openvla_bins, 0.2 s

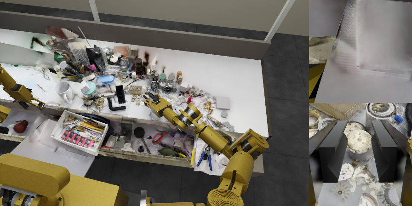R -41 -40 1254, -42 -35 84, 86 -45 24, 22. L -633 38 1171, 0 49 87, 97 19 -11, 91. Camera 1099, 0 -50 -87

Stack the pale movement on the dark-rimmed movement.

126 126 125 131 139 151 41 128 128 128 128 128 128 255
